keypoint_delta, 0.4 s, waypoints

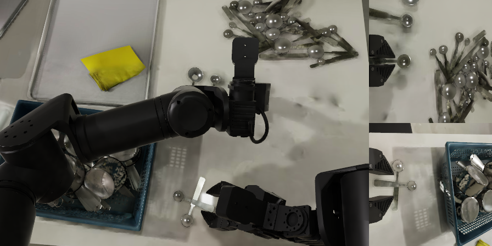R 58 714 64, -52 84 17, 29 -2 96, 37. L 157 726 332, 19 87 46, 98 -15 -13, 11. Camera 782, 0 95 33, 100 0 0

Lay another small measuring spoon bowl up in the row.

R492505499506505496512505503 L506509496478502508500495507
